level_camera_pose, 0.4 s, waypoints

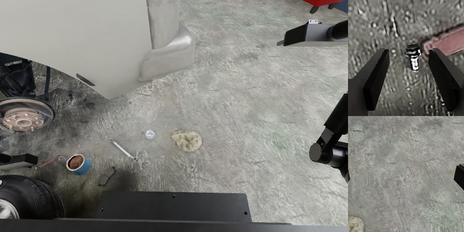R 429 336 562, 2 65 76, 100 -1 -2, 82. L -835 973 328, -4 99 15, 98 0 20, 31. Base. Camera 1003, 0 81 58, 100 0 0
R607584391502565576600499498082 L291743332496599515598500520031 B500500500

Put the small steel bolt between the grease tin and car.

R607584390502565576600499498082 L291746332496599515598500520031
